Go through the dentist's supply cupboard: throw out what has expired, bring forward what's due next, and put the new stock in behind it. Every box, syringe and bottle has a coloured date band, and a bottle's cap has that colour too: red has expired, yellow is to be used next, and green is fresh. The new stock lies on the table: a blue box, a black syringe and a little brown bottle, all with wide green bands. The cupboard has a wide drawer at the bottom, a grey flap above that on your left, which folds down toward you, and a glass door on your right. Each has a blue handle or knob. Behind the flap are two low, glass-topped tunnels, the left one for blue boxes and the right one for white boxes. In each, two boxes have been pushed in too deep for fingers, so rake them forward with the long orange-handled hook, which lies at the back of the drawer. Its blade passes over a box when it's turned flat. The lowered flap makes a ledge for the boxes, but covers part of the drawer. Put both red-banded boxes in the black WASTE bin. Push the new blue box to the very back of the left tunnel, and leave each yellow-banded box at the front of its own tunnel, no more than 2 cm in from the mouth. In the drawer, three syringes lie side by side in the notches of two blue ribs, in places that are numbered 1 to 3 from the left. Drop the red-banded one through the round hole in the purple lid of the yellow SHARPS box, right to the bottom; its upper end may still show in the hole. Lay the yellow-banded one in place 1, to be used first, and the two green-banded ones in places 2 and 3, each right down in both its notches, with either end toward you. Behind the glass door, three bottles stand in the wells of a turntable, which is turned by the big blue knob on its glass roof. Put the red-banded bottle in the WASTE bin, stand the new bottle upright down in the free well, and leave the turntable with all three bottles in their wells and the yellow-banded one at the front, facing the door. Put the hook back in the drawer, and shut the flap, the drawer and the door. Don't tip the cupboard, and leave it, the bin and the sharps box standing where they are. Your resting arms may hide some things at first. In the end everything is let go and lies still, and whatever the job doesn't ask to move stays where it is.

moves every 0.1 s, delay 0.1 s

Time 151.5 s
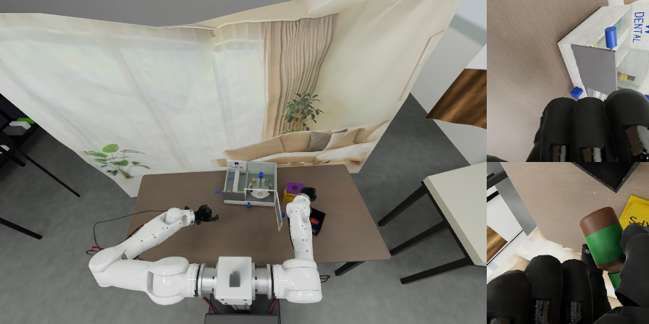C551 R579773400497598521424512436029e557765290 L434785385486591540594500533079e360714299

R445467489519507515490
R442471490519507515490
R437484493518507515490
R435494495518506515490
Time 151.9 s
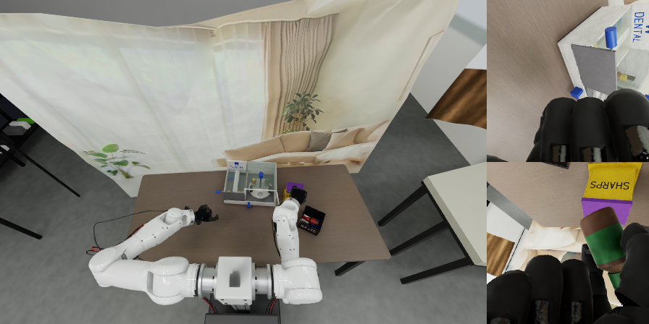C551 R558760397484586549415513449029e542768284 L434785385486591540594500533079e360714299

R431502496517506515490e463497474
R430504496517506515490
R435516495515505514490
R444527494513505512490
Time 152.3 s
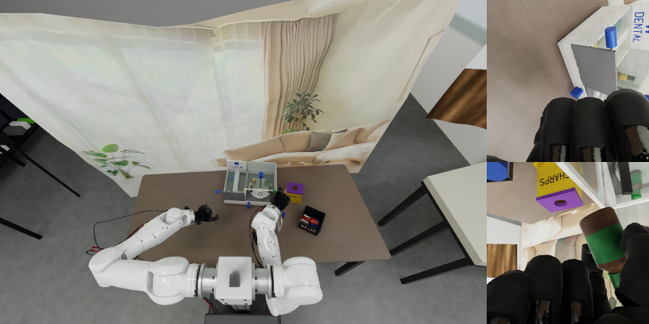C551 R532758396475564572408507462029e528767276 L434785385486591540594500533079e360714299

R461545492509504509490e483493477
R472557492507503507490e478490475
R485564499506504506490
R490565508506504505490
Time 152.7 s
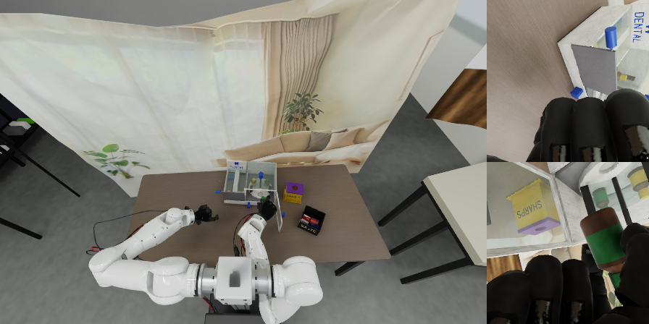C551 R518774395471548583406501467029e521764269 L434785385486591540594500533079e360714299

R500557525505504504490e478497523
R505547537503503504490
R508528534503502503490
R506518525502502502490
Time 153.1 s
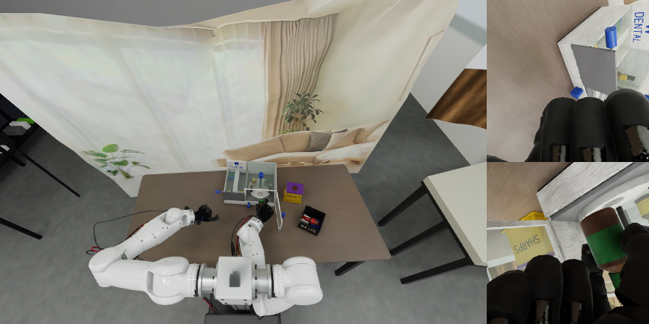C551 R517794405472540587404497471029e514763277 L434785385486591540594500533079e360714299

R503508513e506503516
R501502505e508503507
R500498502
hold
